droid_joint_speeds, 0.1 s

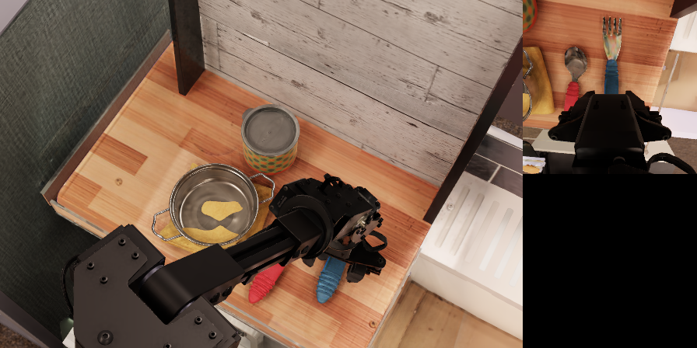R joints -14 13 31 1 46 -24, 281 -75 41, 2 0 -100, 16 -99 0, 37. Camera 26 -142 835, 35 21 -91, 53 -85 0

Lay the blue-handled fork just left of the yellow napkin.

[-0.02, 0.16, 0.03, 0.01, -0.20, -0.03, 0.23]
